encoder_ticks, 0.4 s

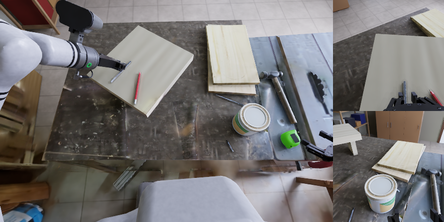R joints -22 101 -26 -99 -90 -103 119, 236 -421 173, 74 30 -60, 39 -92 3, 62. L joints -45 -73 94 91 112 81 -187, 490 198 213, 51 -28 -81, -48 -88 0, 21. Camera 123 39 677, 38 0 -92, 0 -100 0
1800,3194,1755,917,1024,873,3398,62,1535,1213,3115,3084,3321,2971,-81,21

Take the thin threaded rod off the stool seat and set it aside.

1800,3194,1755,917,1024,873,3398,62,1537,1202,3123,3078,3331,2961,-77,20
